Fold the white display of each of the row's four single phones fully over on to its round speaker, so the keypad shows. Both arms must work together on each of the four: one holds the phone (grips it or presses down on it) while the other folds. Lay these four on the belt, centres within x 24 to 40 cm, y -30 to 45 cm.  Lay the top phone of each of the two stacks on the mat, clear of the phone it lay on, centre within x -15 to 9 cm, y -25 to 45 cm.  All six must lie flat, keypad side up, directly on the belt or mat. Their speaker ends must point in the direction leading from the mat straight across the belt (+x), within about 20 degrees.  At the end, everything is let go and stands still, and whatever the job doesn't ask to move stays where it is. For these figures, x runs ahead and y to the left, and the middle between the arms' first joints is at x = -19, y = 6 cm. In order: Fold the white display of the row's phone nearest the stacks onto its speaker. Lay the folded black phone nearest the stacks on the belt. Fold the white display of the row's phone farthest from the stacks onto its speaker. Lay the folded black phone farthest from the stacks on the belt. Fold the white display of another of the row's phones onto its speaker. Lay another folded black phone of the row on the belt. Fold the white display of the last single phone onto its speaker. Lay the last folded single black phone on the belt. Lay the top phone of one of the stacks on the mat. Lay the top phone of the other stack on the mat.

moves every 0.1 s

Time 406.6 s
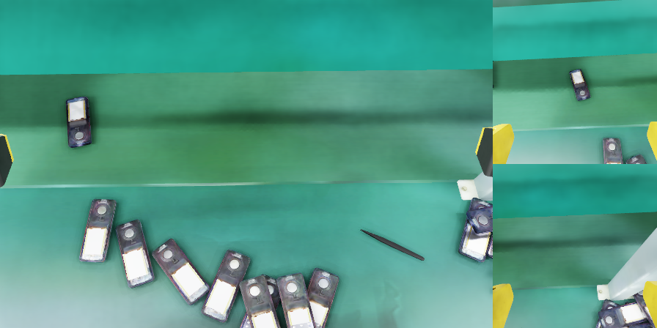C563 R589613321501556583600501499094 L412612319499554584600501500094

R489507495499494498460 L513510496492502502474
R478514490497488495460 L526519493483504504474
R464524481496483493474 L542532487476505505486
R452530476495480492495 L546536483474502506500
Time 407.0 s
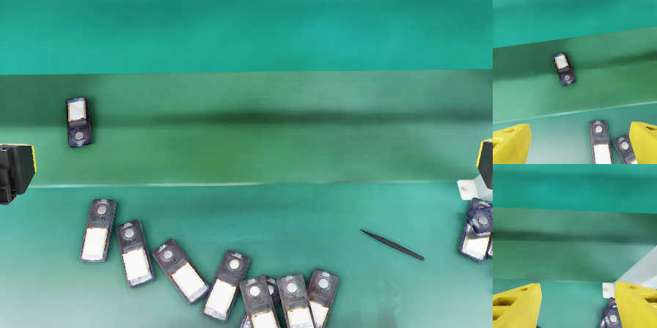C563 R582617318494557582599497510052 L424619318506567574599503489069

R447536471494480492500 L546542478473499508500
R448538470494482491500 L543542477473496509500
R451540471493484491500 L541540478474495509500
R454540471493487491500 L541539479475494509500
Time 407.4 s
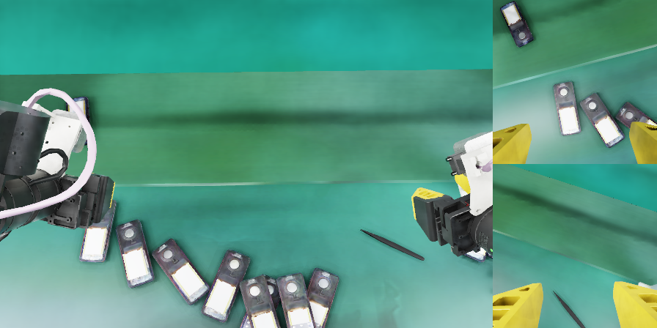C563 R561627308476562575592489538051 L444635312505587549598506479069

R458539473494490491500 L543538480476495509500
R459540474494491491500 L545538480476496508500
R461538476496492491500 L547537481476497508500
R461536478497493492500 L549537480475498508500
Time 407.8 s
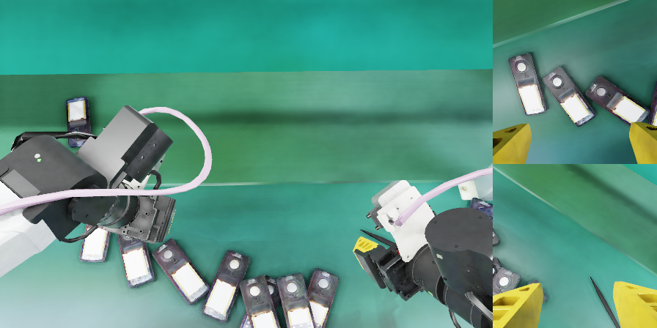C563 R543640297467570564579484559051 L461649307497597524596509474069

R458536480497493492500 L552537479474499507500
R455535481498492493500 L554537477474500506500
R453533482499492494500 L552537476473501506500
R451532481499490496500 L550536474472501507500
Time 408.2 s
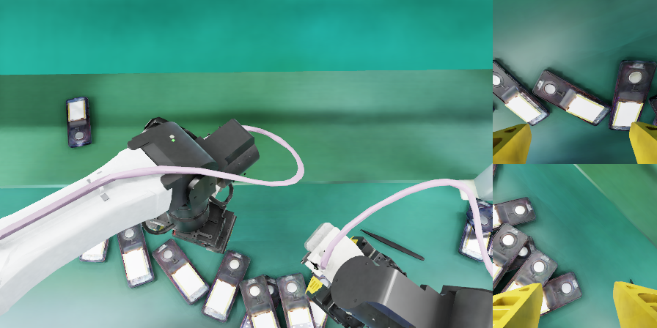C563 R527654288466577553566479572051 L481663304492600500595507469069

R449530481499489497500 L543530475471502507500
R447530480498488497500 L535525476470503508500
R448527480498487498500 L520519482476502506500
R450525480497485498500 L509516488483501505500
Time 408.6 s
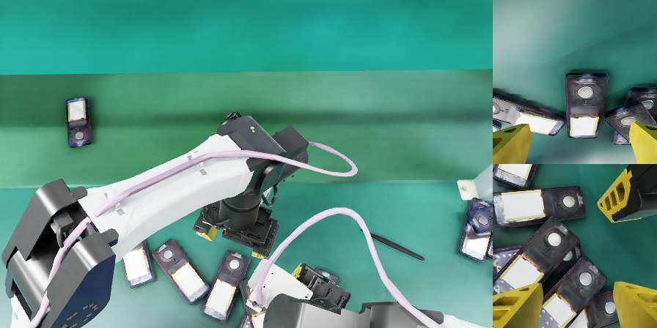C563 R513667280467583545551476582051 L495674302490597478594502466069

R455515483497484499500 L500512490488501504500
R458508486496482499500 L500509494491501503500
R471501490497486500500 L499505495493501503500
R482498493498490501500 L496502494494502503500
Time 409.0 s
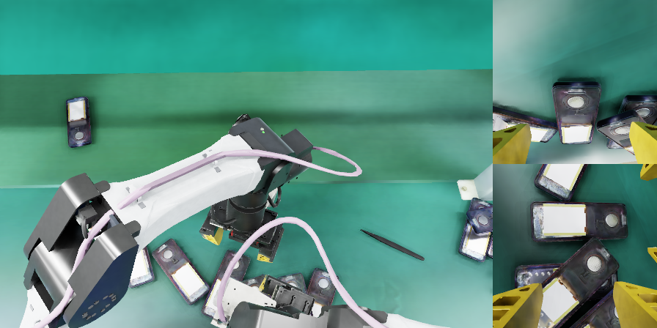C563 R503672277463585537539478589051 L497678301490596473594500465069

R492497495499494501500 L494500494495502503500
R495497497500497500500 L494499494495501504500
R496497498 L493499494496501504500
R496497498 L493499494496501504500
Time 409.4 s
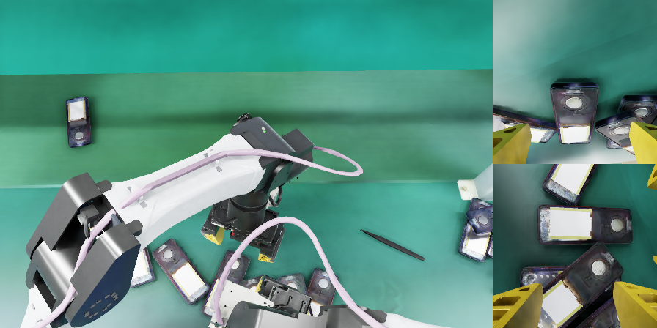C563 R502671276462585536537479590051 L498678301490596473593500464069

R497498498 L492499494496501504500
R499500498 L494500495496501503500
R501501499 L496500497498500502500
R501501499 L498500499
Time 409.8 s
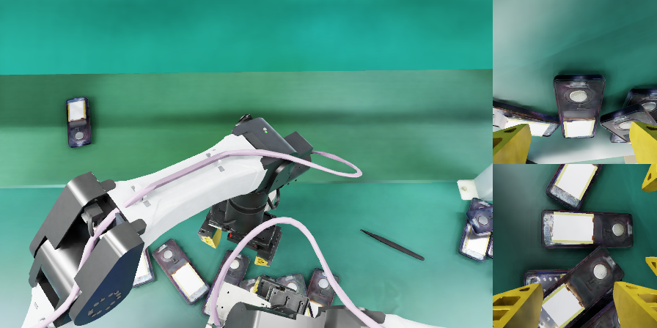C563 R501670276461585535536479591051 L496678300487594470593501463069

hold
hold
hold
hold
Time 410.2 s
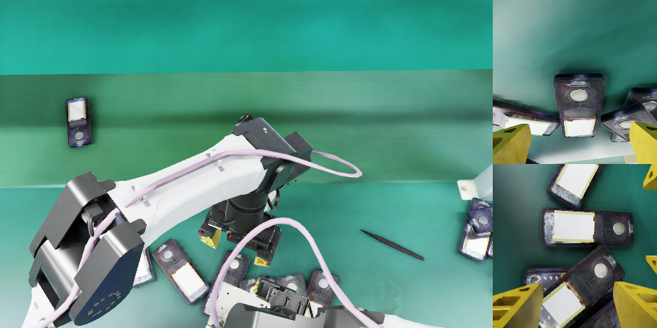C563 R501671275461585535536479591051 L496678300486594469593502463069

hold
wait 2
R493506504 L502507502498500500500
R485512508499500498500 L504514503497500500500
R477518511499501498500 L504520503495500501500
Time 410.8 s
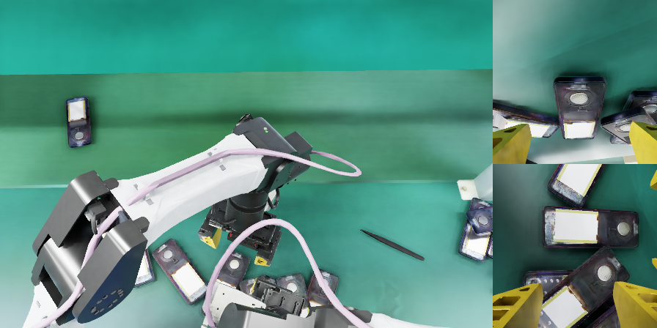C563 R499674276465587534535478591051 L496679300486594468593502464069

R472518514499501499500 L504524502494501502500
R472515514499501501500 L504521502495502501500
R474513514499501501500 L504518502495502500500
R477510512499501501500 L503514501496502500500
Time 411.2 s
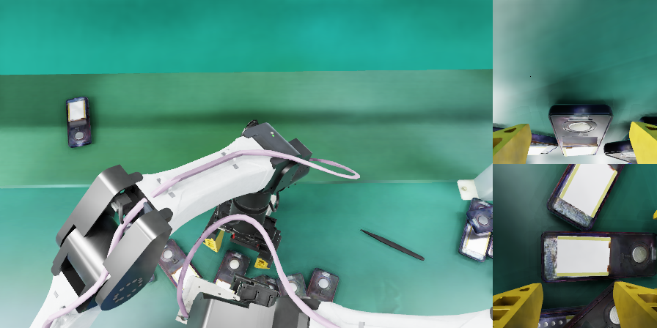C563 R492680279468589534535478591051 L496686300483591463593502464069

R481509510499501500500 L503512501497502500500
R486507508499501499500 L501509500
R490506507498502499500 L500506499
R495504505 L501504499
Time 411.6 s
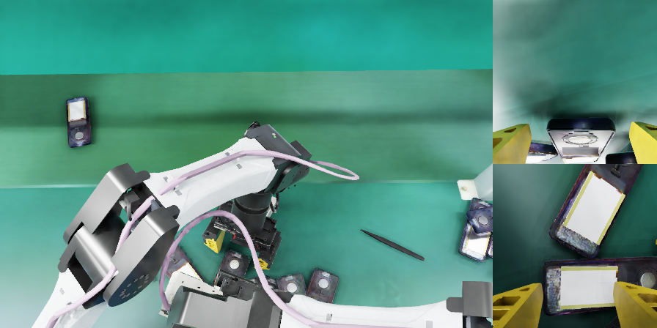C563 R486682281469589533536478591051 L496688300482591461593502463069

R500503504 L501503500
R503503503 L501504500
R504503502 L501504499
R503503502 L501503499
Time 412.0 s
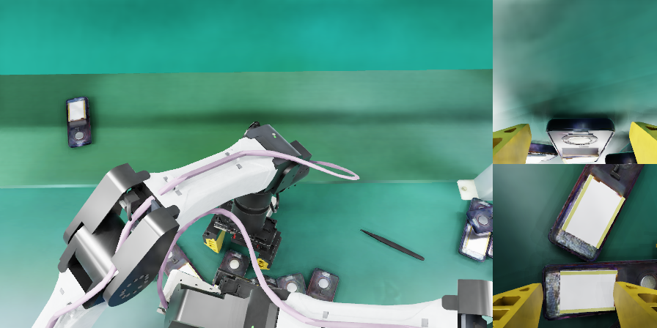C563 R486682281469589533536479591051 L496688300483591462593502463069

R503503502 L500503500
R502502501 L500503499
R502502500 L499503499
L499503499
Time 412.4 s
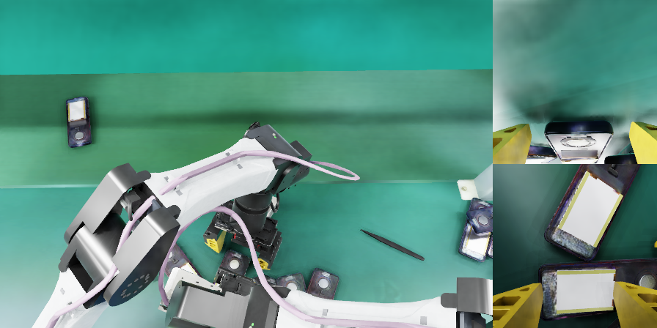C563 R486683282470590532536479591051 L497688300483591461592501462069

L499502499
hold
hold
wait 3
R503508501500500497500 L500500500500500501461
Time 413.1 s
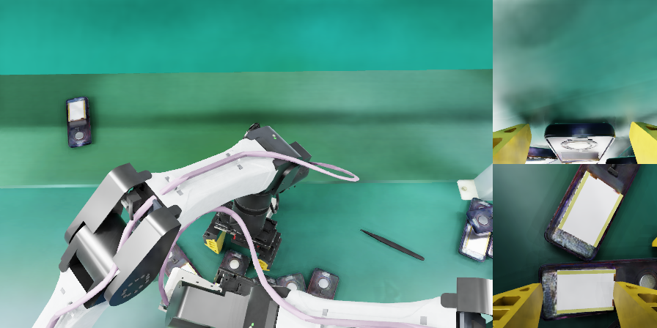C563 R486683282470590532537479591051 L496689300483590461592501462061

R506515501499500495500 L500499500500500501461
R506517501499500494500 L500499500500500501478
R506515501499499495500 L501499500500500500486
R505514506502499498500 L501499500500500500486
R504513512505499500500 L501499500500500500486
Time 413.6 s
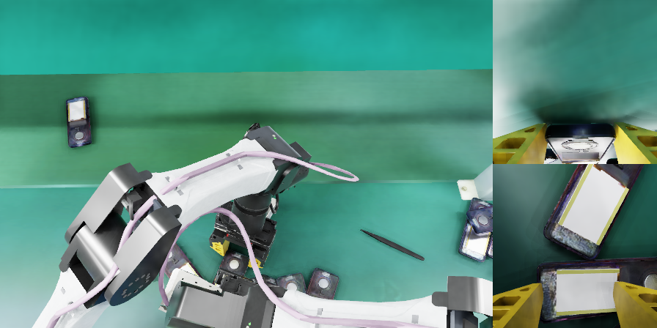C563 R487684282471590532536479591051 L496689300482590461592502462045

R506510514507500499500
R507506517508500498500
R508504518508501497493
R509501519509501496493
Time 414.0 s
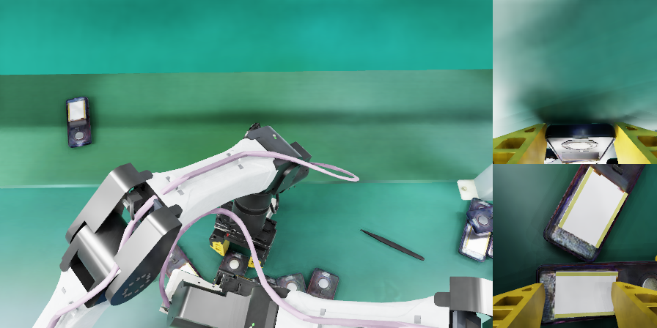C563 R486684283470589533535478591046 L496689300482590461592502462045

R509498518508502496489
R508494512507501496492
R507489510506501498483
R505484509506501500487 L498500497
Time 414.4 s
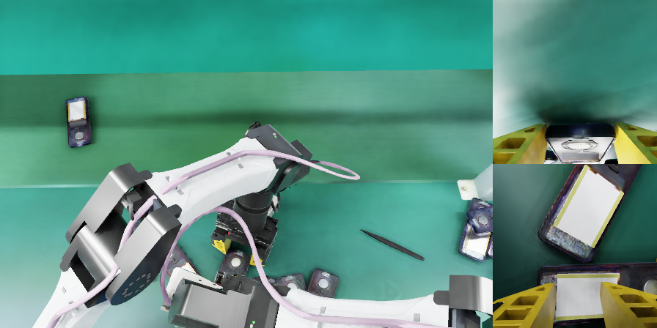C563 R487685282470590533534478591029 L497689301483591462592501462045

R506479511507501500483 L497500497
R507474514508502501489 L496500497
R510472521510502501489 L496500496
R512472527513502500494 L496500496
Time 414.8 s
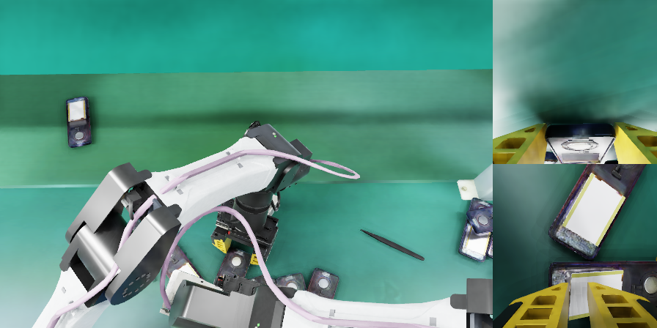C563 R486681281467589531532479592011 L497689302484591462592501462045

R514476533517503497500 L496499496
R516480538522504495500 L496499496
R517483541526505493500 L496499496
R519483545531506491500 L496499496
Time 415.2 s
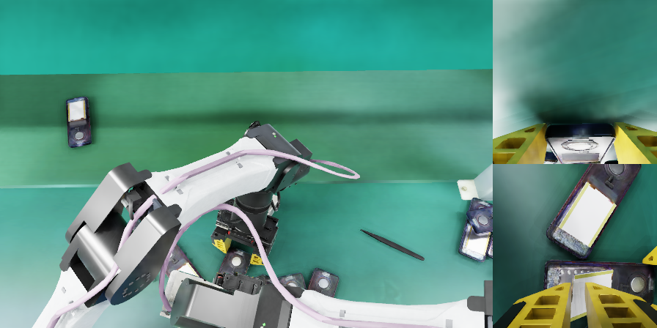C563 R487679282466588534528475593010 L497689302484591462592501462045

R520483547535507490500 L496499497
R521482549537508490500 L496499497
R521480549534510492500 L496499496
R522479549531511493500 L497499496
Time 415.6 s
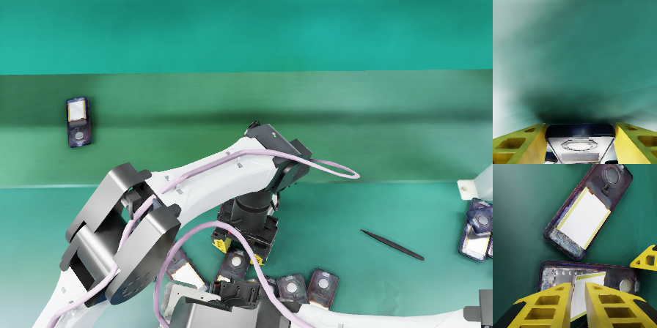C563 R486678282467584544522462590010 L497689302484591462592501462045

R521477547528512495500 L496499496
R521476543525512496500 L496499496
R520476540523512496500 L497499495498499502490
R519477536521512497500 L497499495498499502490
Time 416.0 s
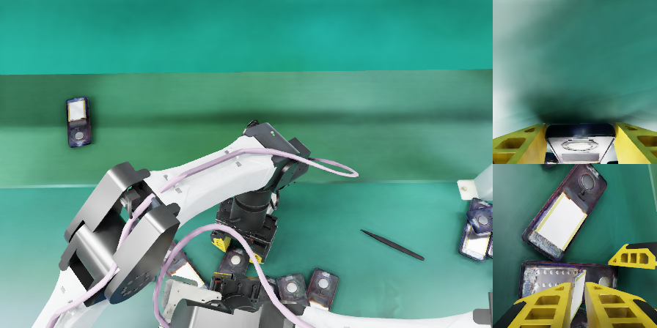C563 R487674286468578553524452584009 L497689302484591463592501462045

R517483531517510497500 L497499495498499502490
R514489524512508497500 L497499495498500502490
R510493516508505498500 L497499495
R506495509505502498500 L497499495
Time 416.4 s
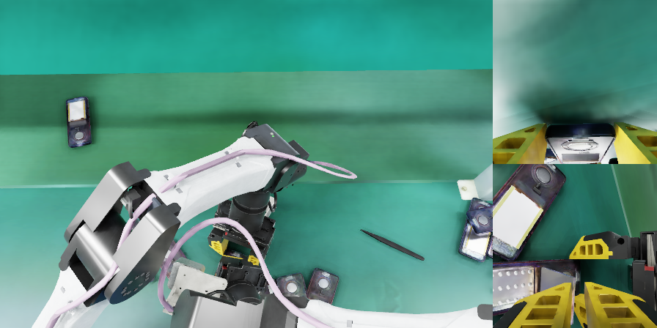C563 R490671292474573563530444577009 L495689300482589459593502463045

R504497505504501498500
R504497504503501498500 L507500507503501497490
R503498502503500499500 L508501509504501496490
R503498502 L508501509504500496490
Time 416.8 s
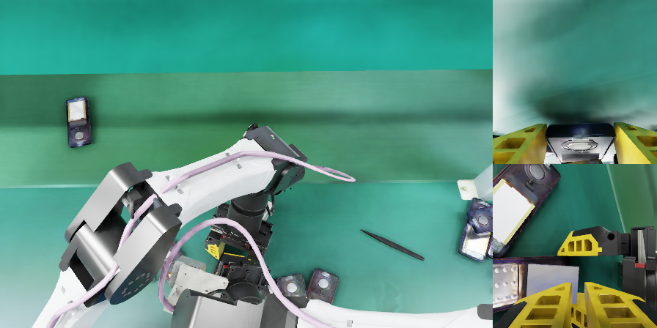C563 R491671293475572565529442576009 L494689299480588458593503463045

R501498501 L508501509504500496490
R499497501 L507501508504500497490
R498496500 L505501506503500498490
R497496500 L502501504
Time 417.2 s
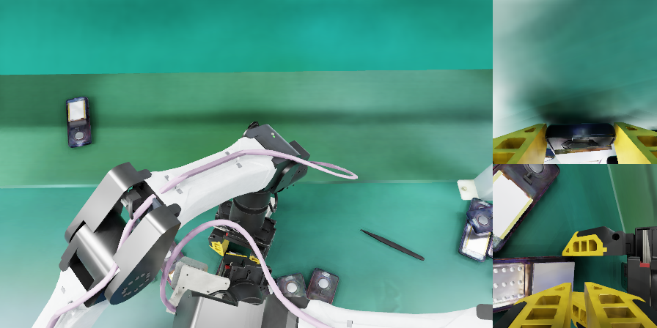C563 R492671293476572566528440575009 L496689300483590460593501463045

R497497500 L500501502
R498497500
R498497500
R499497500
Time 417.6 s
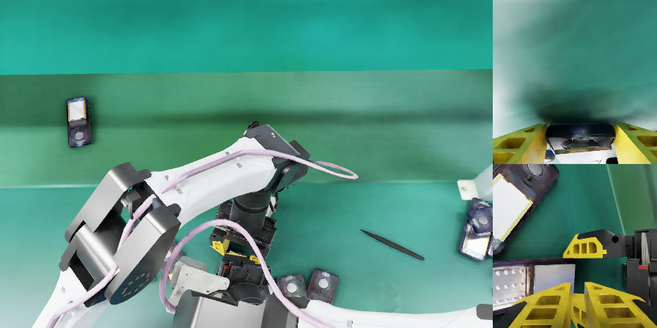C563 R492671293476571566529441575009 L496689301483590460593501463045

R499498500
R499498500
hold
hold
hold
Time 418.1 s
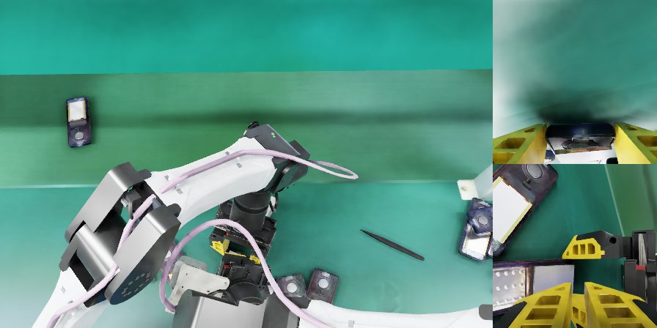C563 R491671293475571566529441575009 L496689301483590461593501463045

R502501502497497500500 L500485499503500498507
R503502504494494499500 L500470499507500497500
R504503505492491499500 L499456499510500495500
R502504502493492499500 L500457498509501495500
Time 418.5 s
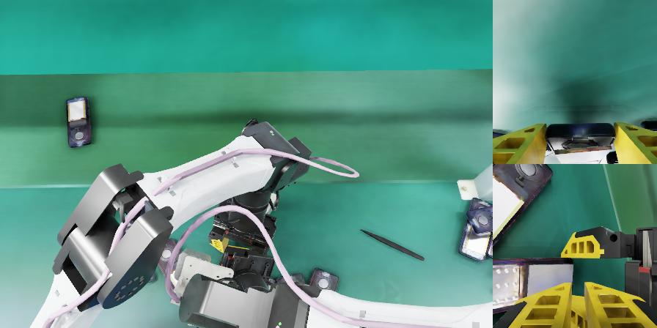C563 R493670296473573563527443578009 L497684302484593466593502463045

R502507500491489499500 L500463512511498494500
R504509501490488498500 L498474525512496494500
R506510503489488498500 L497481531512495495500
R507509504489487498540 L498478539514494494500
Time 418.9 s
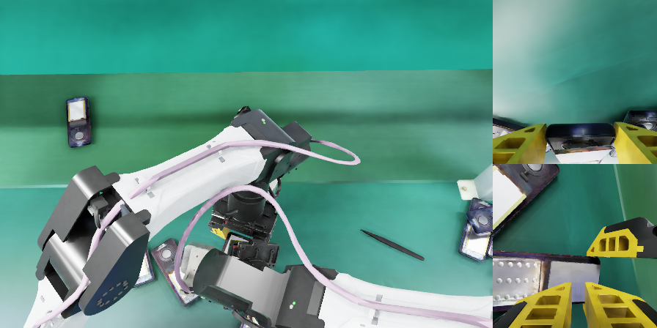C563 R494671297468578554520450584018 L497679307490596474594501466045

R507510504489486498540 L499475545516494493500
R508509505490486498524 L499474545515494493500
R509508506490487499500 L499475544515495494500
R506508502489485499500 L501475547516495493500
